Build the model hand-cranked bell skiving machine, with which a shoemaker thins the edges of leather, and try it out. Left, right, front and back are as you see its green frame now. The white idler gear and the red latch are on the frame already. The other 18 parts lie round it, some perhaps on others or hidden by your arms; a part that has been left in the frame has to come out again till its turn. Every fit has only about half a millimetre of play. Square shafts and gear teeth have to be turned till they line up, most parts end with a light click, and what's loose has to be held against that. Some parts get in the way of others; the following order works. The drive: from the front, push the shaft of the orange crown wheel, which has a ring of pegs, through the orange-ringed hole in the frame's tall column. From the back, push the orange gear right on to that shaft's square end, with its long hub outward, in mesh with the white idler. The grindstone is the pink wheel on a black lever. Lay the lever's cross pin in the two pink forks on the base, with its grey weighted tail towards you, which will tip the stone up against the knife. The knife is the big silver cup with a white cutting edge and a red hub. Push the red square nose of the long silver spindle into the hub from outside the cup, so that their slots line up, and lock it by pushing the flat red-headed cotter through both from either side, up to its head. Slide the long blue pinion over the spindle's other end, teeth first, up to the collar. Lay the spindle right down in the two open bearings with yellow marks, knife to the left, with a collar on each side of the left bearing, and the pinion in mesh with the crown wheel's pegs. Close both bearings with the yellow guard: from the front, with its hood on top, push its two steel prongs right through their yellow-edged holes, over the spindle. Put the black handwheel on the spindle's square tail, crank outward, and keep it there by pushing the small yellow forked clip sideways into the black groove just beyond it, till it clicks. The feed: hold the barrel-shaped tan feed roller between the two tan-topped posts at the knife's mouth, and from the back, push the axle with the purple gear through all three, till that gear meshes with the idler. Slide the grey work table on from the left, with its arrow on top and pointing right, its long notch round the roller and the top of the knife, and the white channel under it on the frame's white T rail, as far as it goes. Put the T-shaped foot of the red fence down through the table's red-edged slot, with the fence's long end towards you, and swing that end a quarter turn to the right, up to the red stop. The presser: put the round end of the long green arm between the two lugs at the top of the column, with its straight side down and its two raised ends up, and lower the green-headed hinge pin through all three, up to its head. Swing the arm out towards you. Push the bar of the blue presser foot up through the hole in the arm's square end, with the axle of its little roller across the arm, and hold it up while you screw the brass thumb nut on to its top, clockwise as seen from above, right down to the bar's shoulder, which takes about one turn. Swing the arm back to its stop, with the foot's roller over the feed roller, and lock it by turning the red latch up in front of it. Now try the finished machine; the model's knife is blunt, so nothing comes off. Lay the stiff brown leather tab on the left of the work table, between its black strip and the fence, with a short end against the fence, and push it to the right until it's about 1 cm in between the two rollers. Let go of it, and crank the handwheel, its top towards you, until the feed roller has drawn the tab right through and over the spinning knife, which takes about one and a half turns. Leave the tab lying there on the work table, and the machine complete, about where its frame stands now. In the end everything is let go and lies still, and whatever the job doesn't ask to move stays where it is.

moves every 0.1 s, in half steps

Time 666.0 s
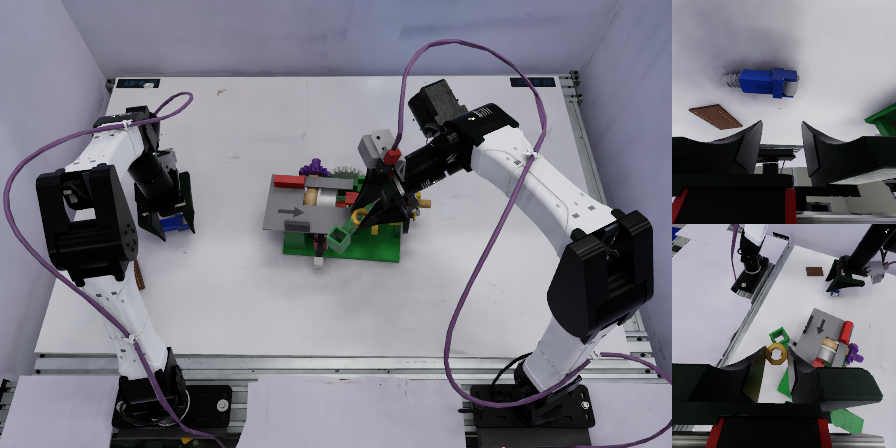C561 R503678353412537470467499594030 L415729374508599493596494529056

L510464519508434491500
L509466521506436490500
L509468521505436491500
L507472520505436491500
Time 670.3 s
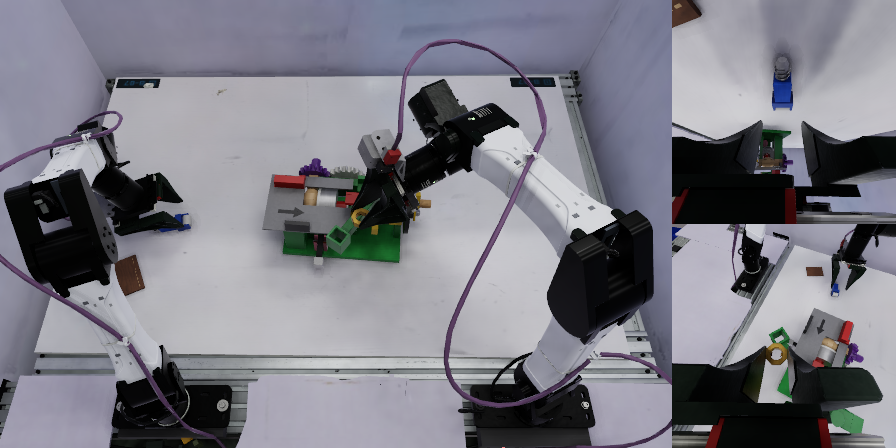C561 R503678353412537470467499594030 L413728384526596506482499598056

L511536504
L511538501
L512538502
L512536502
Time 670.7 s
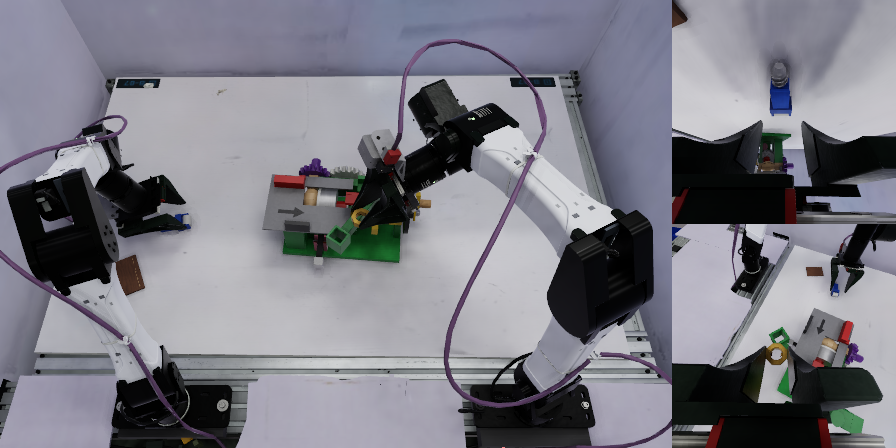C561 R503678353412537470467499594030 L414731384526596506483498598056

L513536501
L513534501
L514532499
L513528498
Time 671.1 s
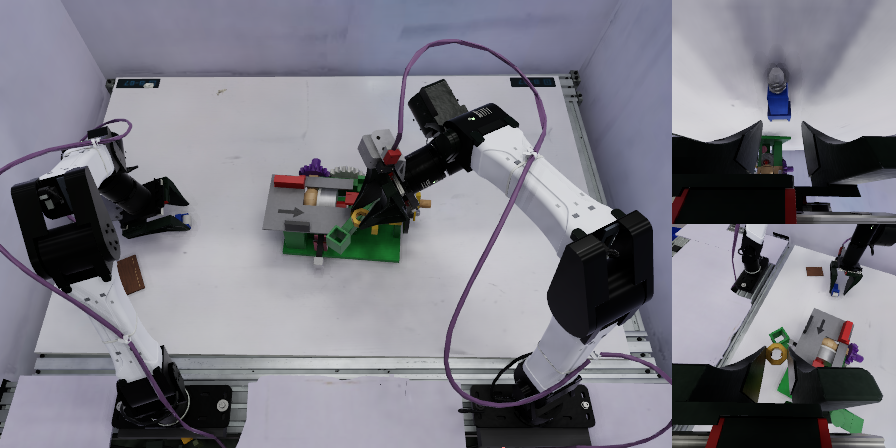C561 R503678353412537470467499594030 L414734385525596507483498598056

L511524497
L509520496
L507520495
L508518493
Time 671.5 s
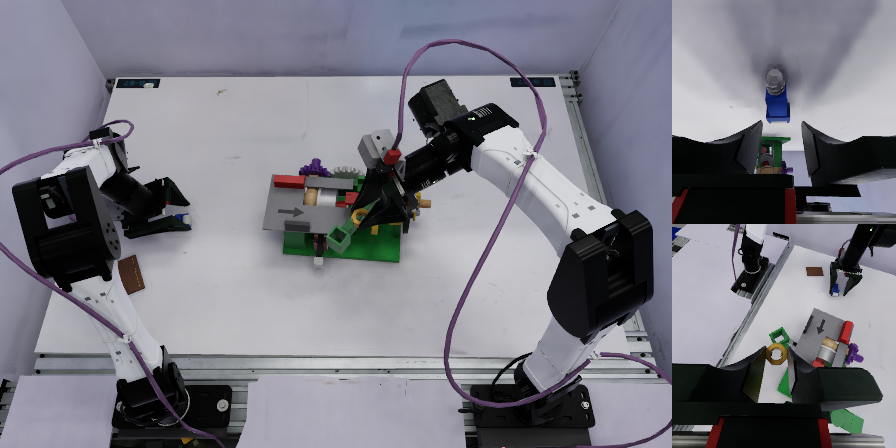C561 R503678353412537470467499594030 L415735385526596507483498599056

L507518495
L505510496498502499460
L503502499500500500460
L500498500502500501460
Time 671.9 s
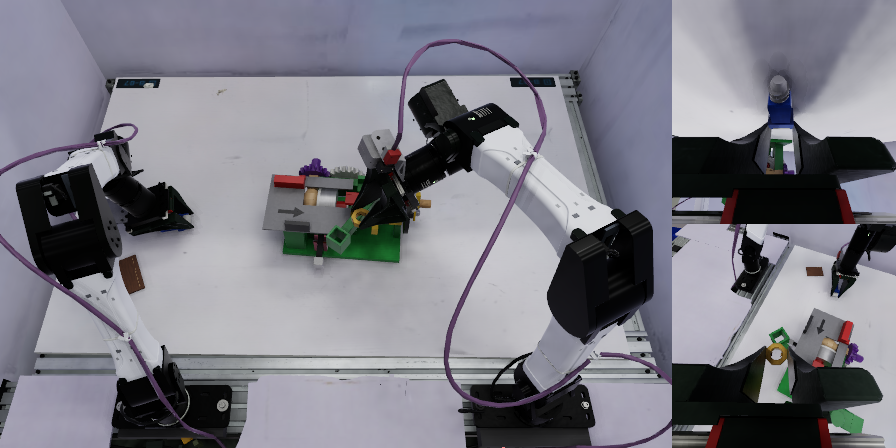C561 R503678353412537470467499594030 L416737384526596505483500599030

L500498500502500501471
L500498500502500501471
L500498500502500501471
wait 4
L500488500
L500478500
L506458497503506504490
L513440493506512506490
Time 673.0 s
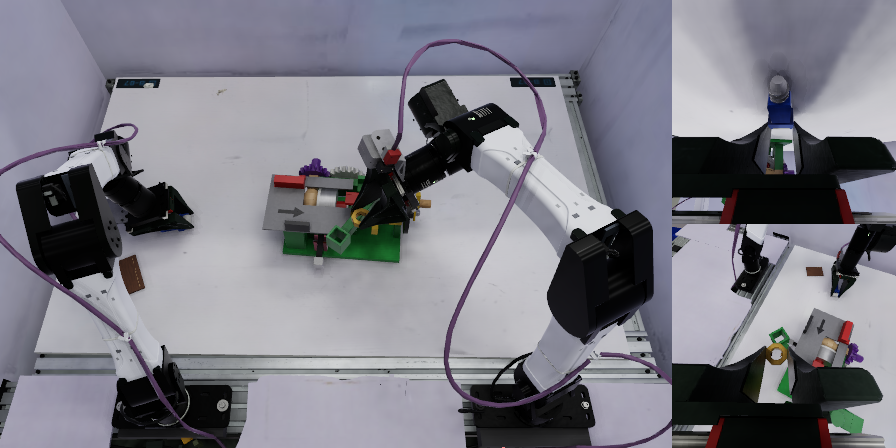C561 R503678353412537470467499594030 L416736384527596504484500599030

L530426487512524511490
L540414486518534517490
L547414481525544521490
L549424470524548523490
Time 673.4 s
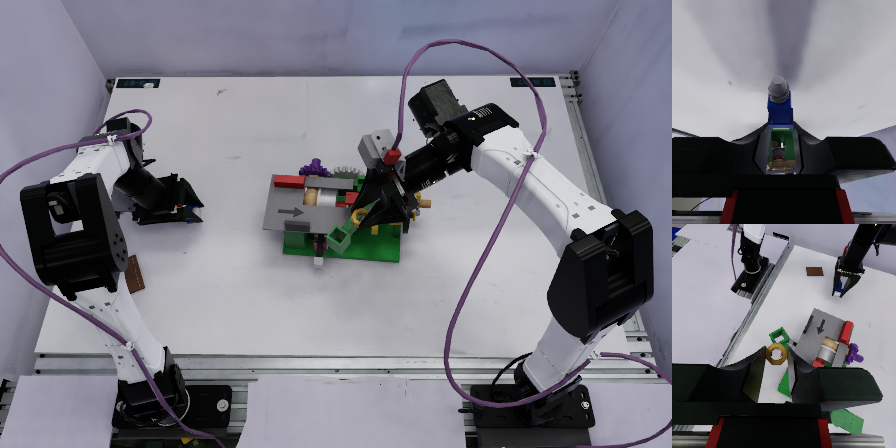C561 R503678353412537470467499594030 L425727383523597508499492600030

L544438463523548524490
L538442462522548526490
L534444464526548528490
L531444465528550527490
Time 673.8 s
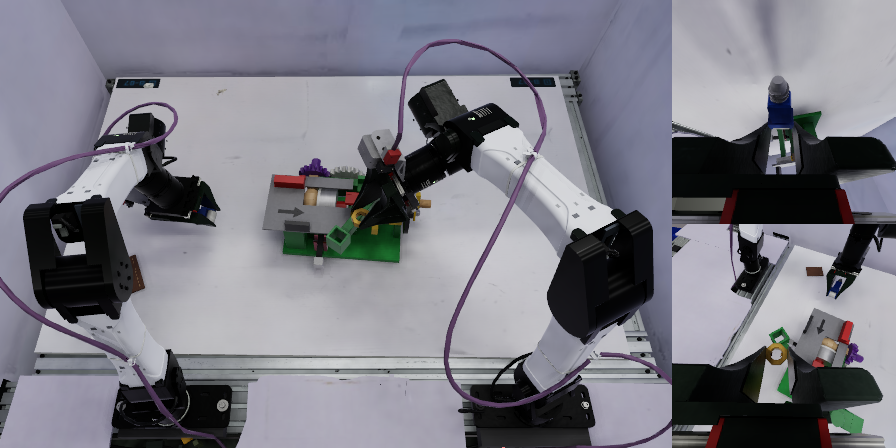C561 R503678353412537470467499594030 L434720377518597513522483596030

L529446464528550527490
L527450465531550527490
L523452467531548527490
L521456466533548528490
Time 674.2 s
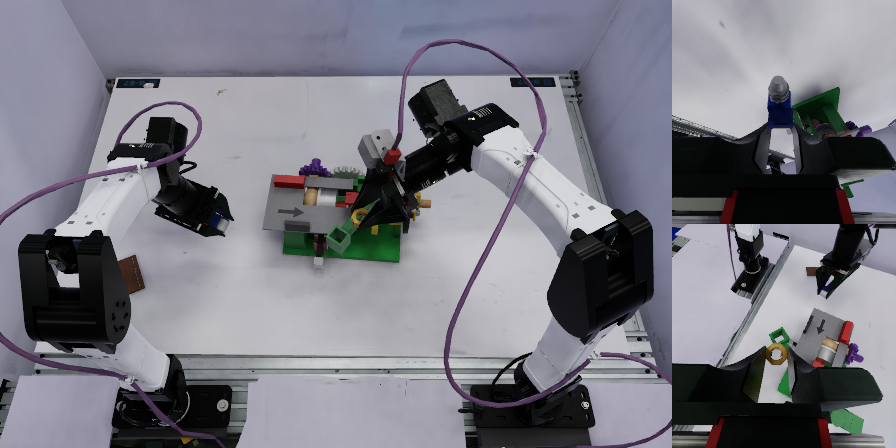C561 R503678353412537470467499594030 L442714369514597519546477586030

L518456471535548527490
L517456473535548527490
L515458474536548525490
L512460475538546526490
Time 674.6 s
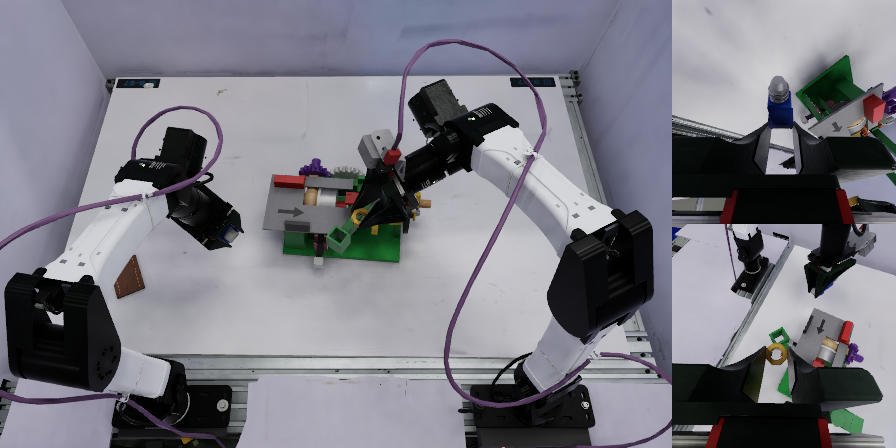C561 R503678353412537470467499594030 L447709361512595528566471569030

L509464475539546524490
L509464475541546525490
L507464479542544523490
L506464481542544523490
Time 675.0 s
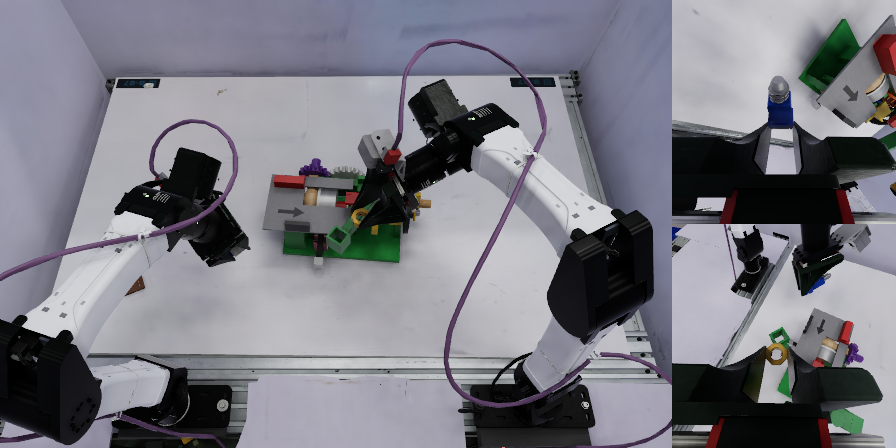C561 R503678353412537470467499594030 L452706353513592537582469548030

L503466483544544524490
L502468485544542524490
L501470487545542523490
L500470488546542521490
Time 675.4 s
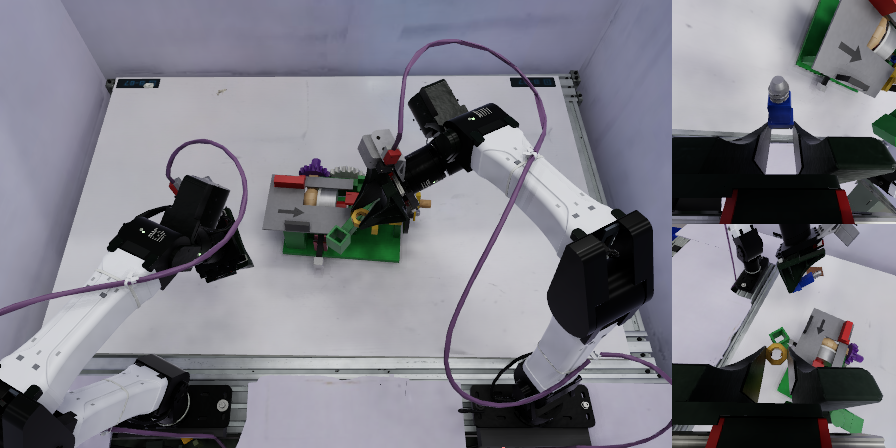C561 R503678353412537470467499594030 L454704345516587547593470523030

L499470490548540520490
L499470493548540520490
L500470496549538518490
L500472500549538518490
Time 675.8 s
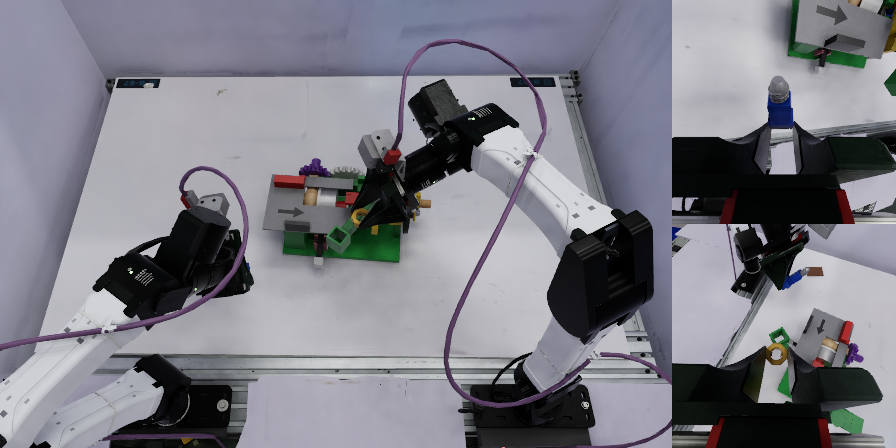C561 R503678353412537470467499594030 L455703339523580556597474497030

L503474504552536518490
L505474507553536516490
L511474513554534514490
L515472518555532512490
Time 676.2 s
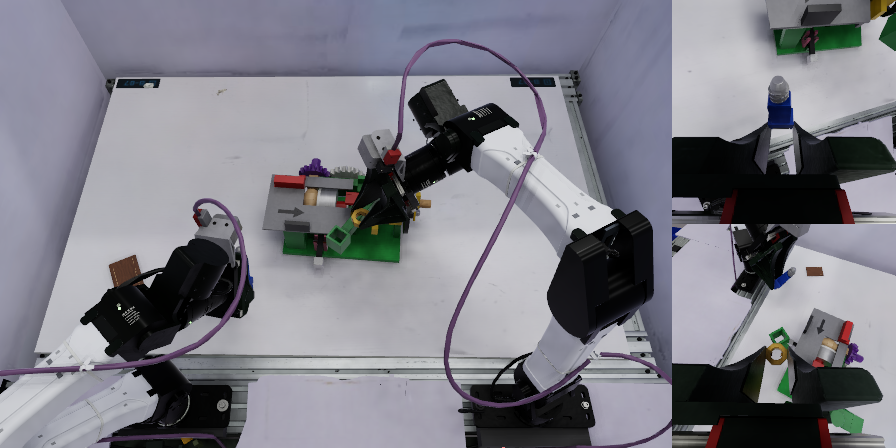C561 R503678353412537470467499594030 L457704334532571563594483471030

L524472523557532509490
L531470527559530505490
L543468533558528503490
L556462536561526498490
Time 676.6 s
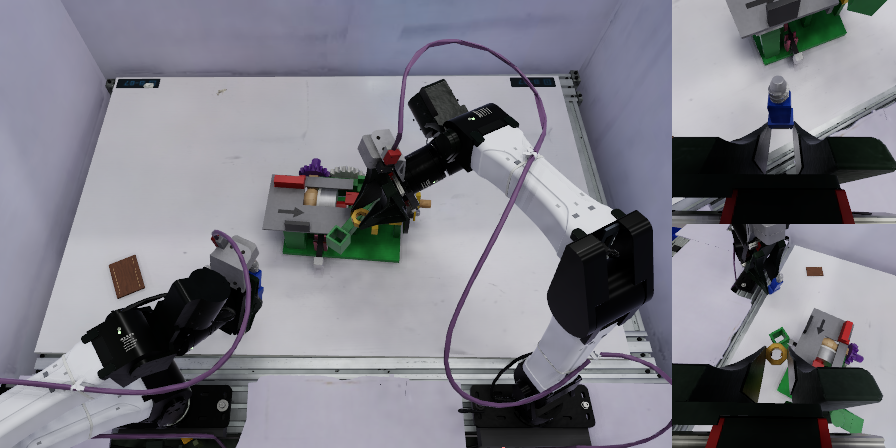C561 R503678353412537470467499594030 L461707332543560567586494450030

L573458541559522492490
L586458543560520488490
L594454548554512482490
L599454549548506476490
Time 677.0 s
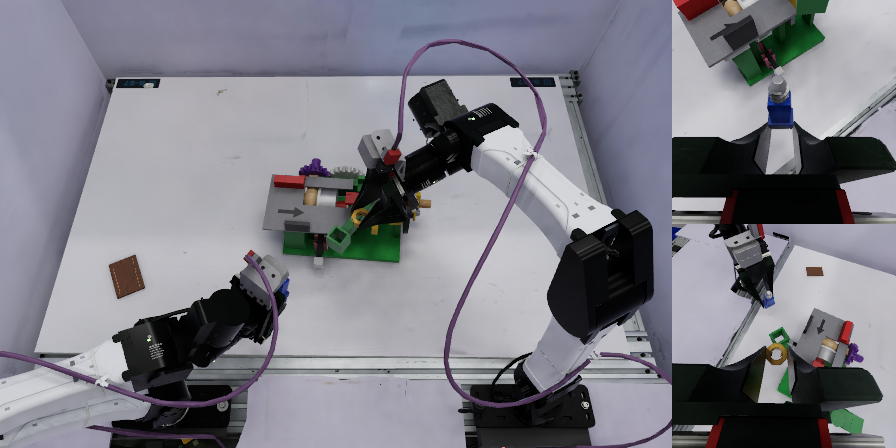C561 R503678353412537470467499594030 L472711333553550569577506437030

L597452548542500471490
L595450547537496466490
L590452544533492461490
L587456542530490459490
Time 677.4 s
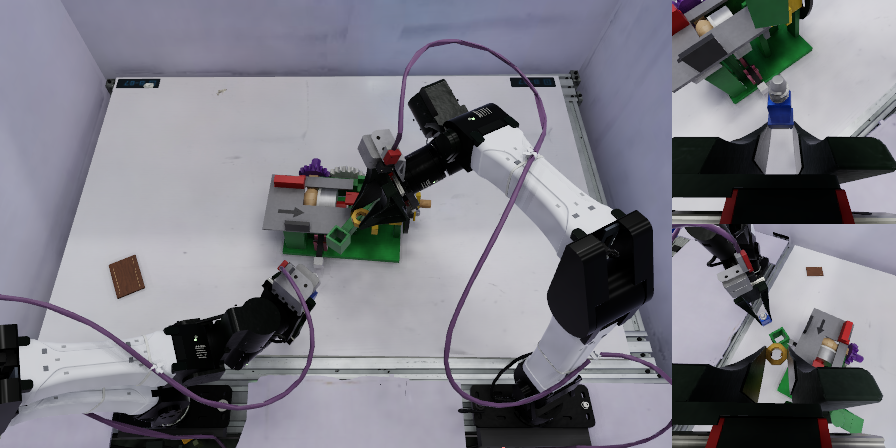C561 R503678353412537470467499594030 L484717335556544570574511434030

L576464536528490458490
L568464534524490456490
L560462532525488455490
L554460530523488455490
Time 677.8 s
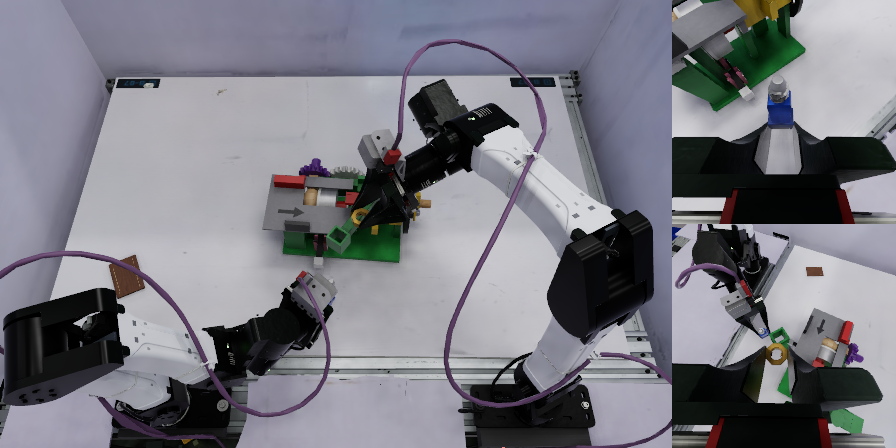C561 R503678353412537470467499594030 L491725336558539572575510434030

L544456541522488457490
L535450552520490461490
L531442568520490465490
L526440572518492469490
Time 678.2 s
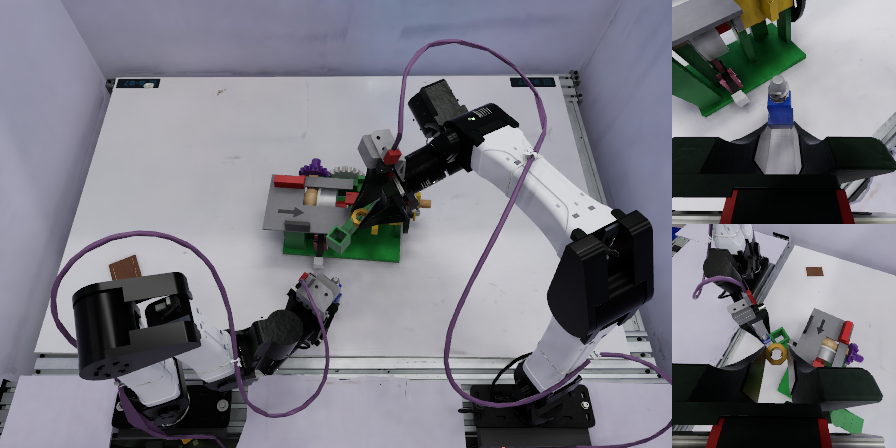C561 R503678353412537470467499594030 L493728340558533574577506437030

L526440560516494475490
L532436553515498477490
L537436548515500477490
L533440548514500478490
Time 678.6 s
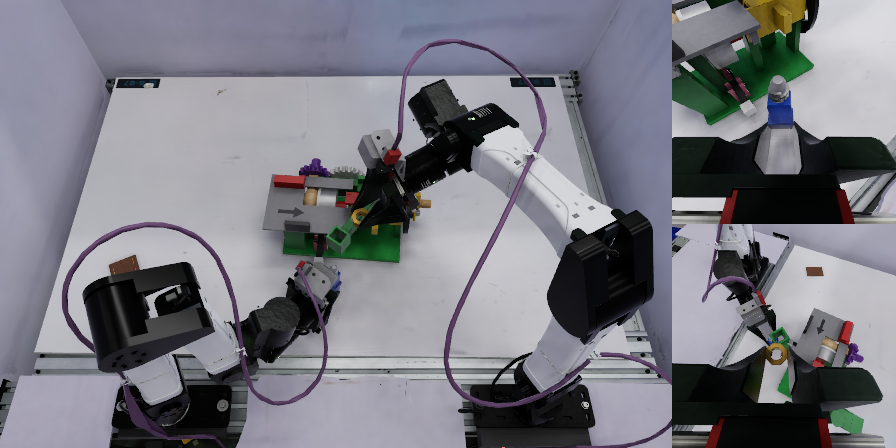C561 R503678353412537470467499594030 L494727345558530575578504438030

L529446546514498483490
L527446542513498485490
L529444542514498483490
L524448543515498485490
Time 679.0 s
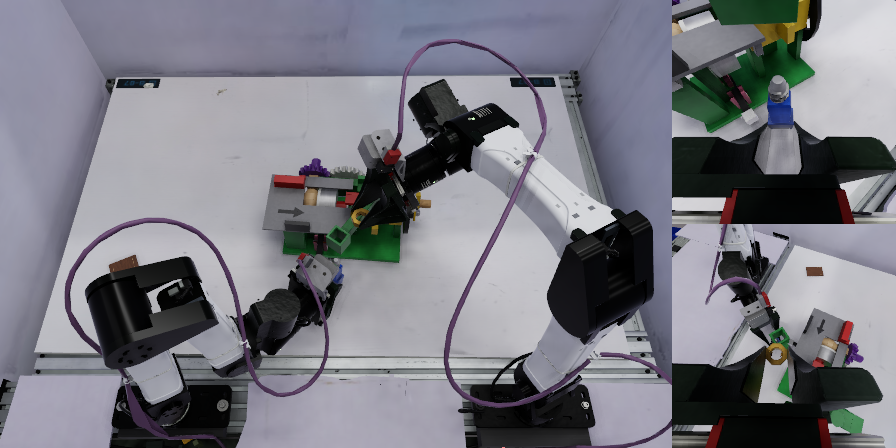C561 R503678353412537470467499594030 L495726348559529575578503438030

L520452541514498487490
L521454537514498487490
L521450532514498487490
L521452528514498487490
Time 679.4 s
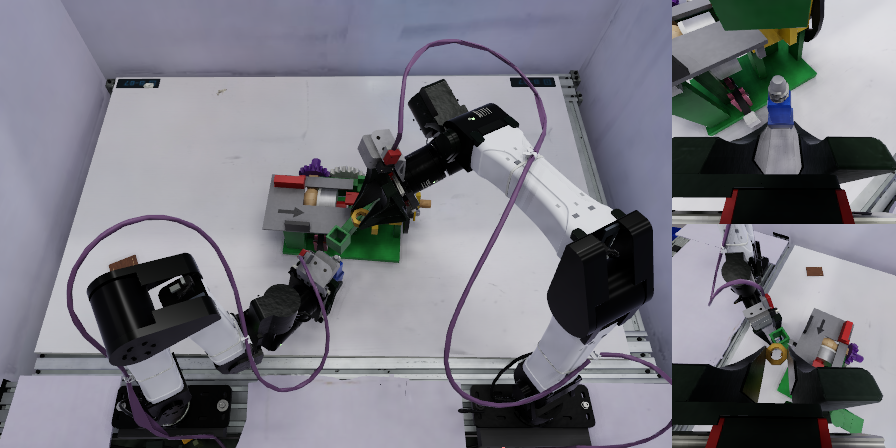C561 R503678353412537470467499594030 L495726349560529575578503437030

L519450527514496487490
L518450529512496486490
L518450529513496485490
L515454527512496486490
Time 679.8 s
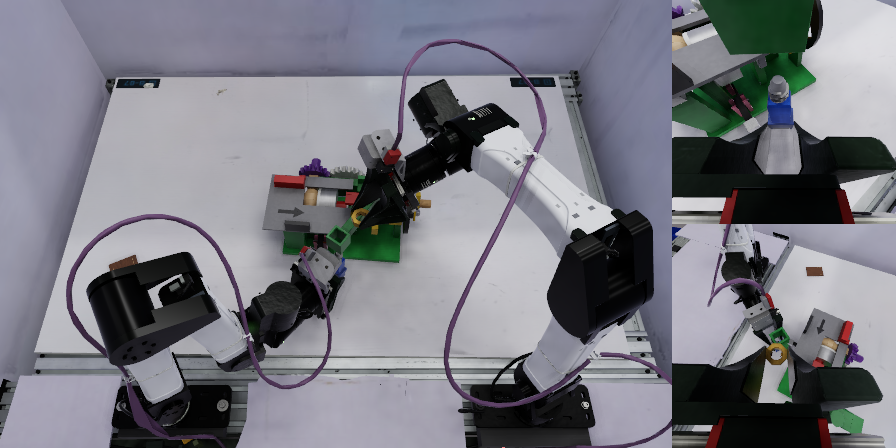C561 R503678353412537470467499594030 L497724351560526576578503438030

L511464518510496490490
L507478508506498494490
L503486504
L500494500
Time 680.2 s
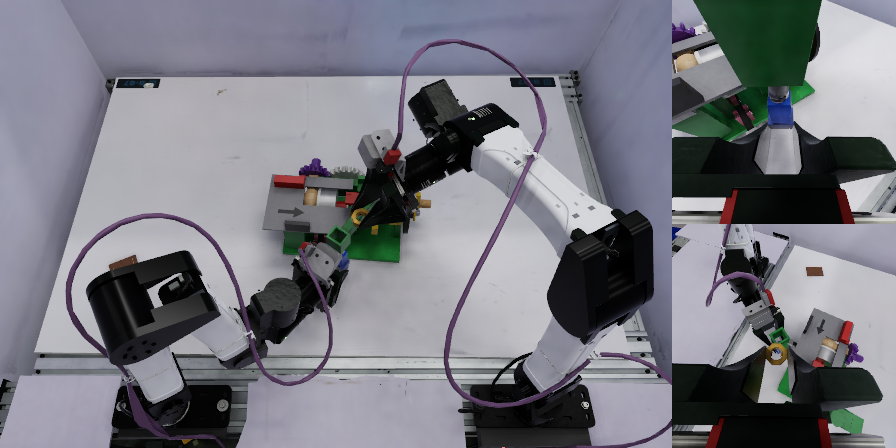C561 R503678353412537470467499594030 L498721353560522577578502438030

hold
hold
hold
hold
hold
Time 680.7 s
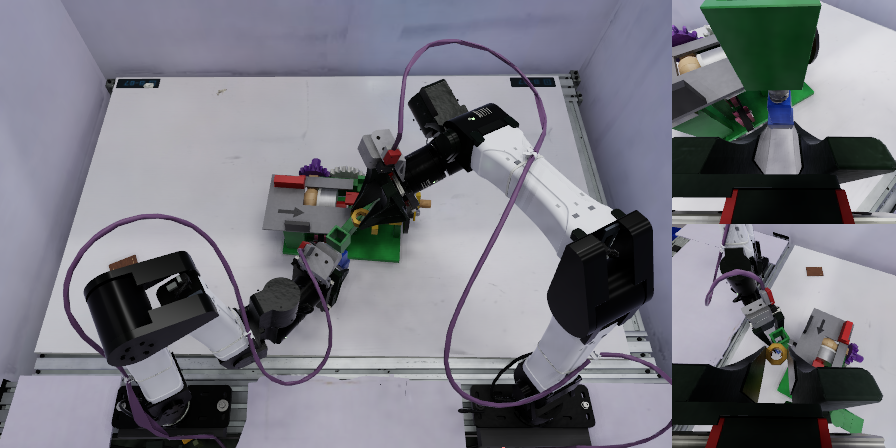C561 R503678353412537470467499594030 L498720353560521577578502438030

hold
L498504499
L497504501
L497500501
L495496502502498501490
L496496500
L496500500
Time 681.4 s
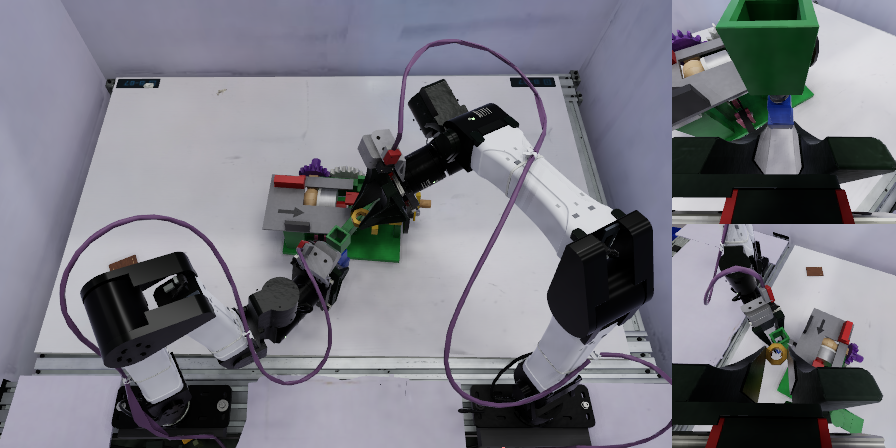C561 R503678353412537470467499594030 L498718353560520577579501438030

L496506500
L496506500
L496506500
L497506498
L497502498
L498498499
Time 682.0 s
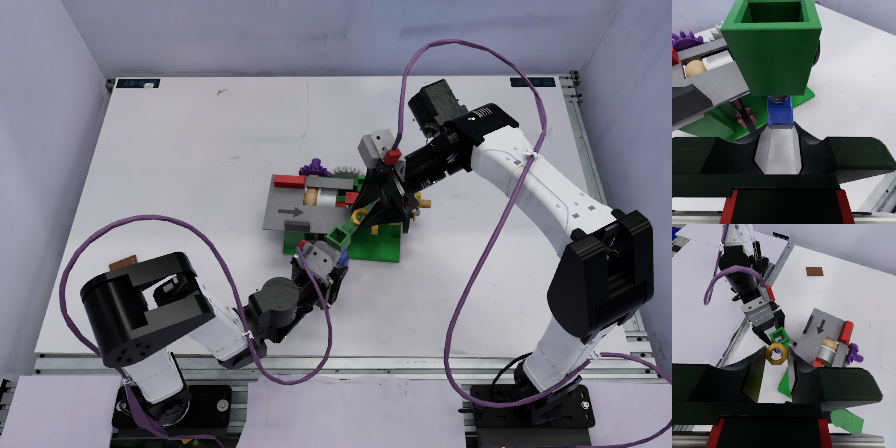C561 R503678353412537470467499594030 L498718354560520578579502439030

L497496501500500500490
L498494499
hold
hold
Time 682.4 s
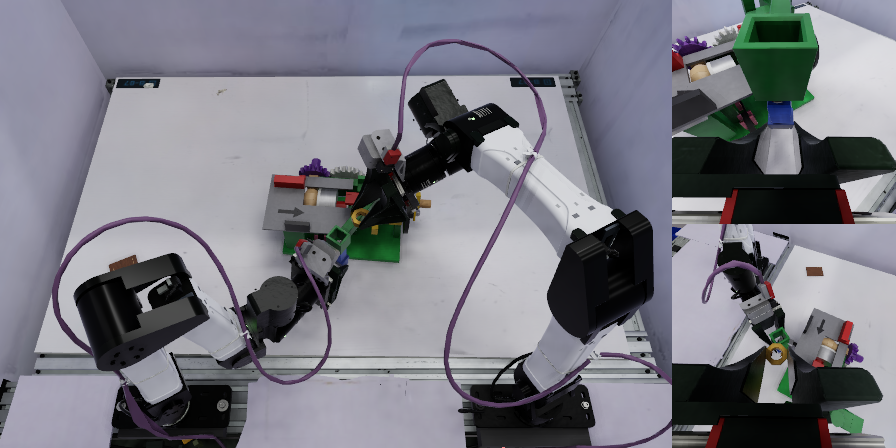C561 R503678353412537470467499594030 L498716354560518578579501439030

L498502499
L498506499
L499504497
hold
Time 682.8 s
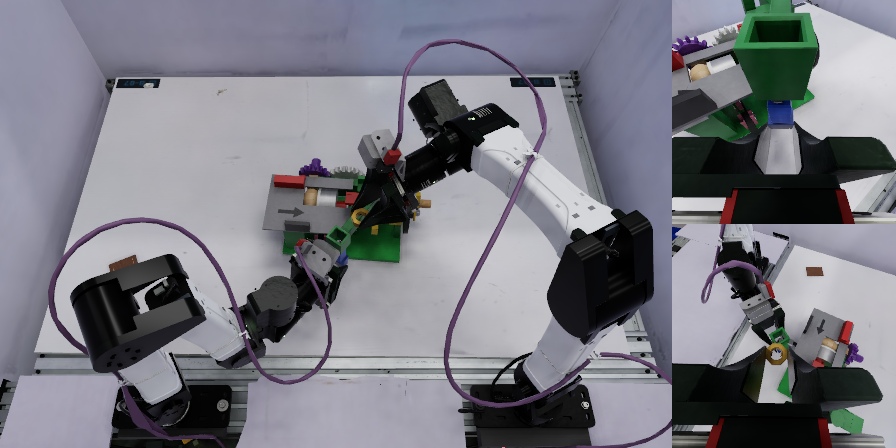C561 R503678353412537470467499594030 L498717353560519578579502439030

hold
L500498500
L502496501
L502494501
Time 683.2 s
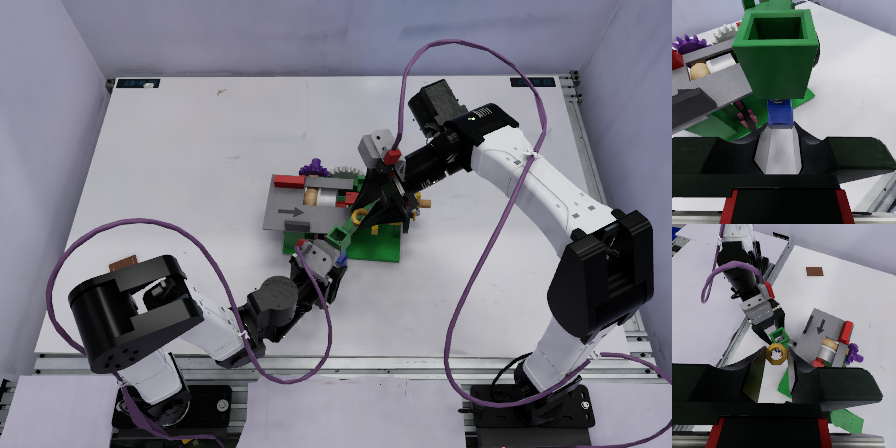C561 R503678353412537470467499594030 L497717353560520578579502439030

L502494501
L503496499
L503496499
L503496499
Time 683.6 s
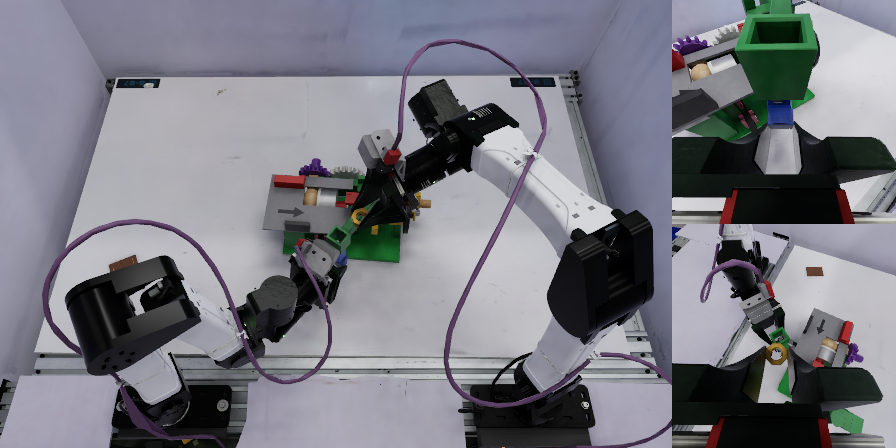C561 R503678353412537470467499594030 L497717353560520578579502439030

L502494501
L503494502
L503494502
L504496500
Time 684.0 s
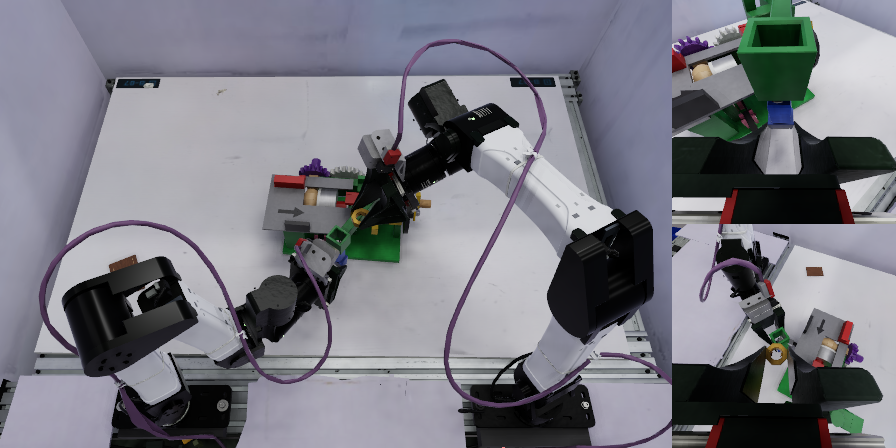C561 R503678353412537470467499594030 L497716353560520578579502439030

L504494500
L504492500
L504492500
L504494500
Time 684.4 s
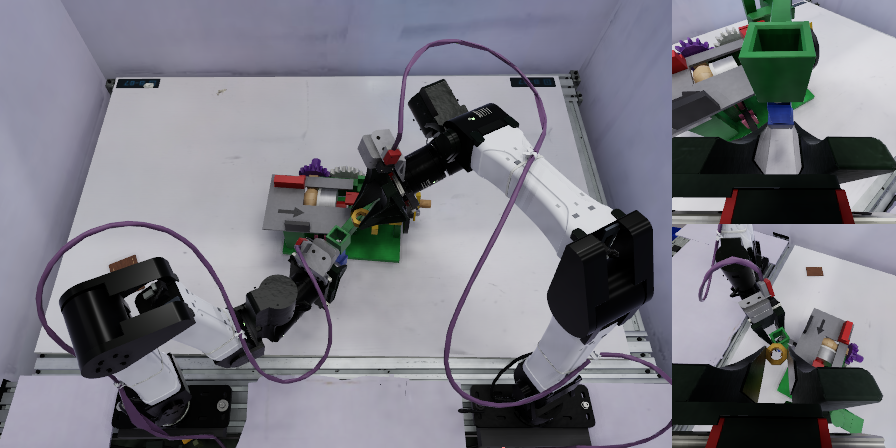C561 R503678353412537470467499594030 L497716353560520578579502439030

L504496500
L503500499
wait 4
L500500500
L501498498498502499490
L502496497
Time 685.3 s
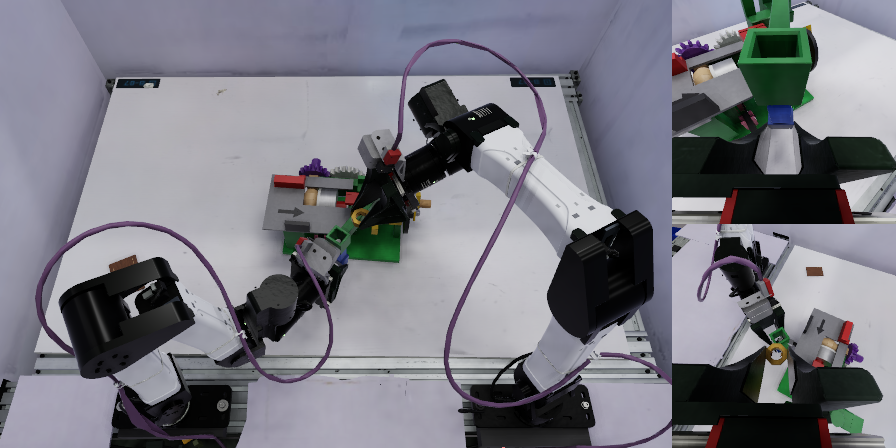C561 R503678353412537470467499594030 L498715353560520578579502439030

L504492497
L504488497497502496490
L505488496
L505490496496502495490
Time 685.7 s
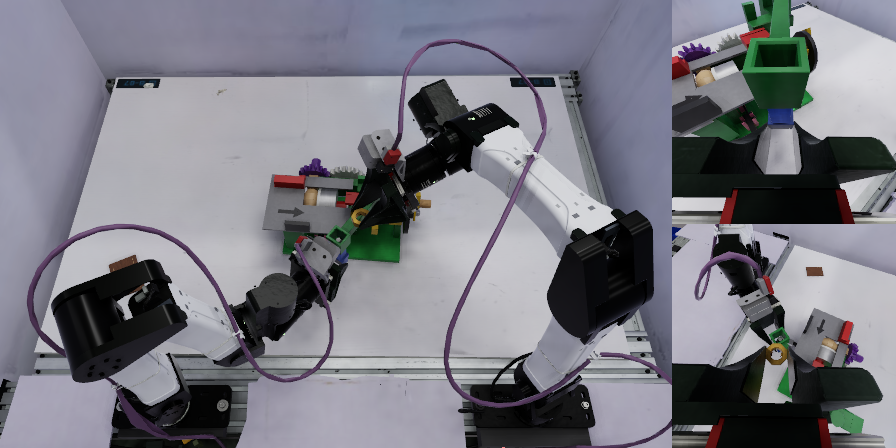C561 R503678353412537470467499594030 L498714353560520578579502439030

L505492496496502495490
L505494496496502495490
L505492496
L505492496
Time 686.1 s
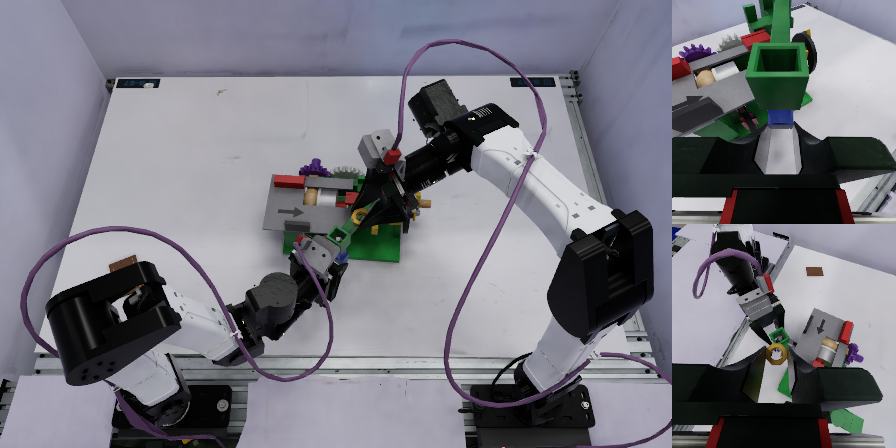C561 R503678353412537470467499594030 L498713353560520578579501439030

L505492496
L504490497
L504492497
L504492497
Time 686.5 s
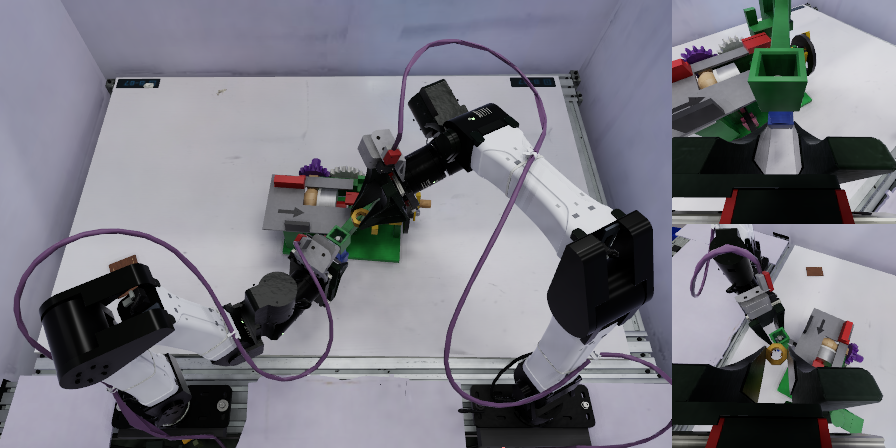C561 R503678353412537470467499594030 L498712353560520578579501439030

L504490497
L504490497
L504490497
L504490497
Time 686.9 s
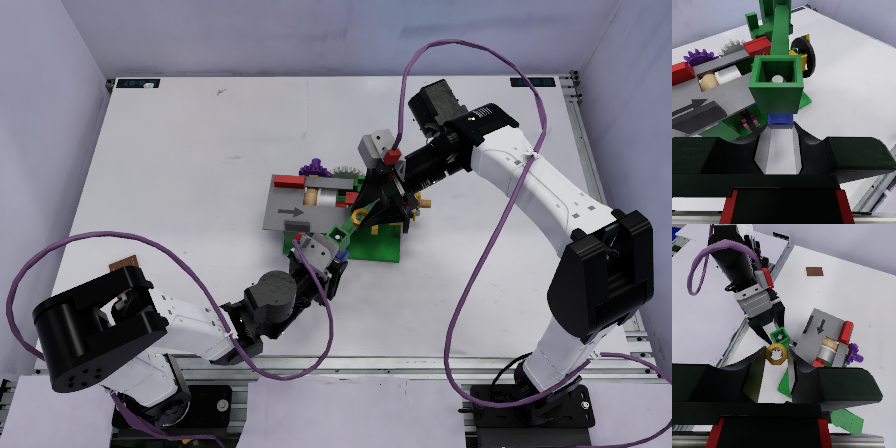C561 R503678353412537470467499594030 L498711353560520578579501439030

L505490498
L504490497
L504490497
L504490497
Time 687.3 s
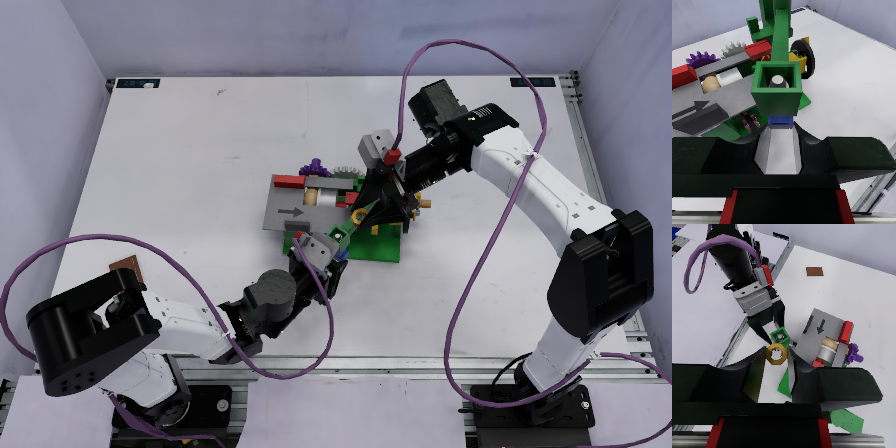C561 R503678353412537470467499594030 L498710353560520578579501439030

L505490498
L505490498
L504490497
L504488497
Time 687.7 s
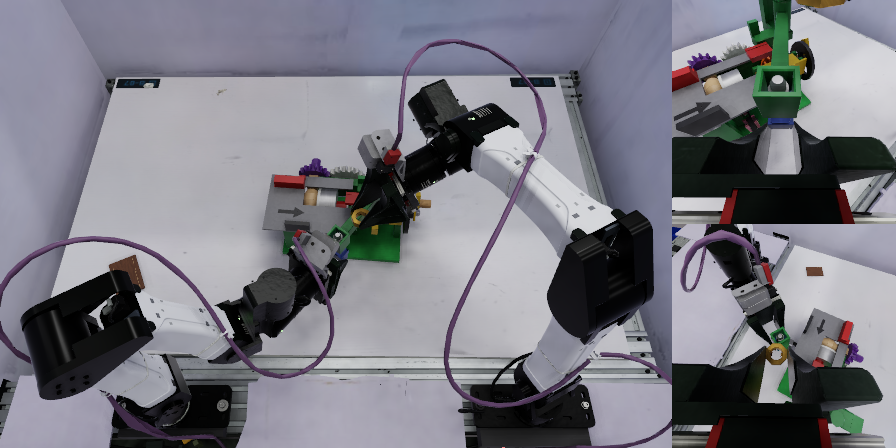C561 R503678353412537470467499594030 L498709353560520578579501439030

L504488497
L505490498
L505492498
L504490497
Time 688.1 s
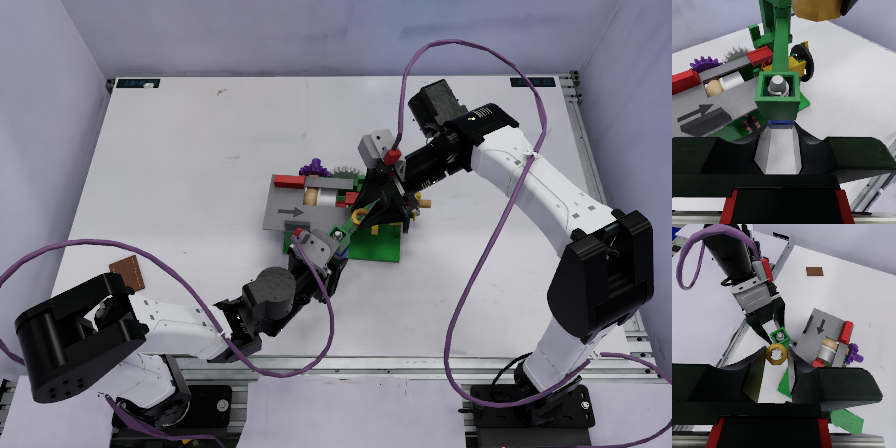C561 R503678353412537470467499594030 L498708353560520578579501439030

L504488497
L504488497
L505488498
L504492497
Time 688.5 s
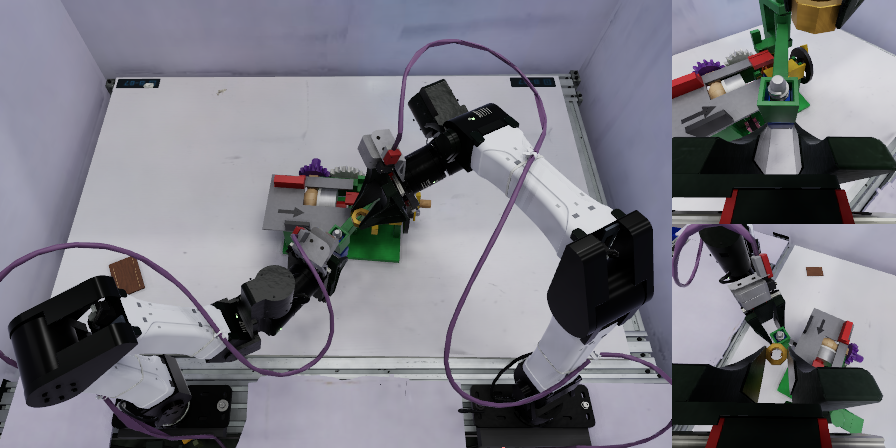C561 R503678353412537470467499594030 L498706353560520578579501439030

L504492497
L504490497
L505488498
L505488498
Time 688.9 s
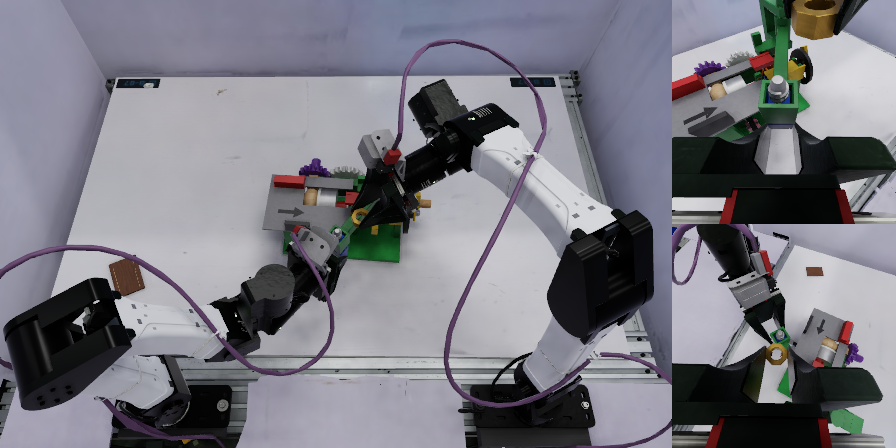C561 R503678353412537470467499594030 L498705353560520578579501439030

L505488498
L505490498
L506492497
L505494498
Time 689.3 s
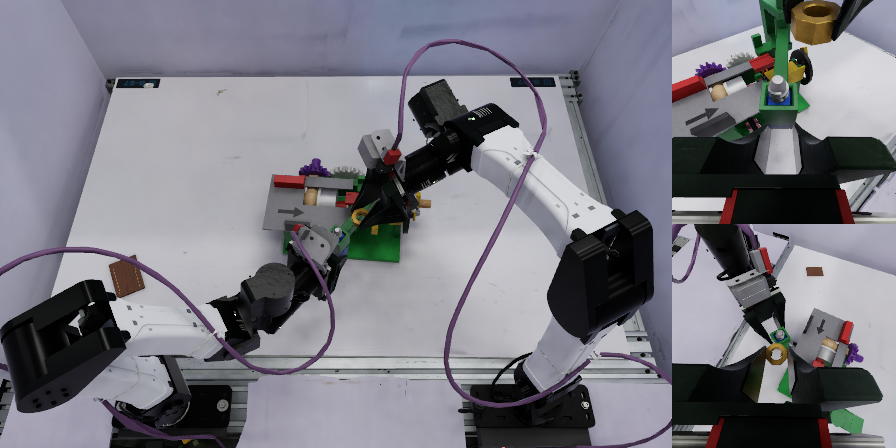C561 R503678353412537470467499594030 L498705353560520577579501439030

L505494498
L504494497
L503494499
L503494499
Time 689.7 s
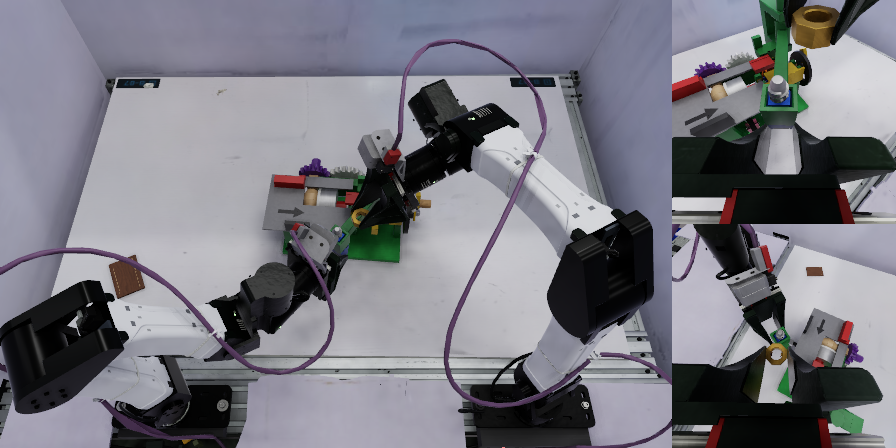C561 R503678353412537470467499594030 L498704353560520577579499439030

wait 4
R494498499
R489498496501496498490
R476498493501490498490
R466496490501484498490
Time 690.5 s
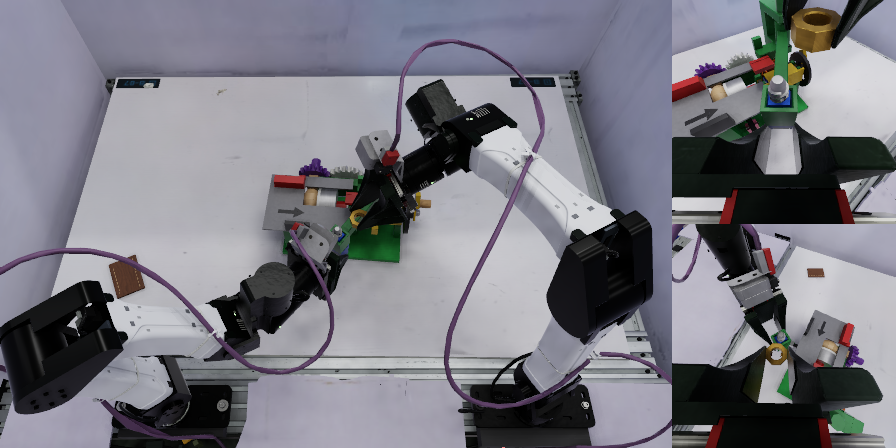C561 R501677352413537468465498594030 L498704353560520577579499439030

R461498492500482496490
R465508492498484495490
R474512490497486494490
R483512493497490494490
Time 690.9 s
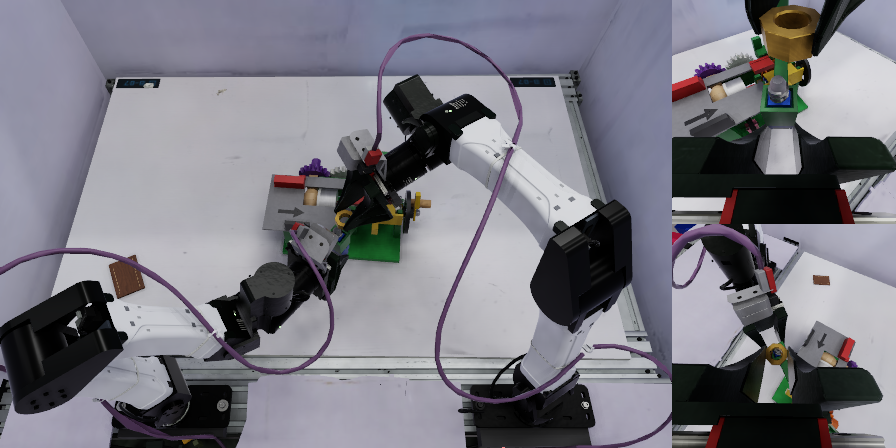C561 R496676350416537461458498591030 L498704353560520577579499439030

R484512496498490495490
R484514496498492495490
R484518496498492495490
R489520496498492495490
